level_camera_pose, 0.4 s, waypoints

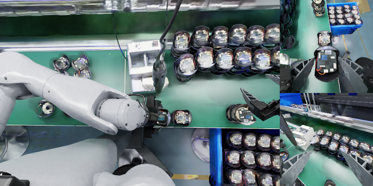R 303 478 85, -38 61 70, 88 1 47, 82. L 38 643 -15, 49 87 -5, -10 0 -100, 65. Camera 749, -6 99 13, 100 6 0
R576620271462561570588501547082 L509661246549587495490500400065

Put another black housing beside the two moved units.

L523660246549587496490500400024
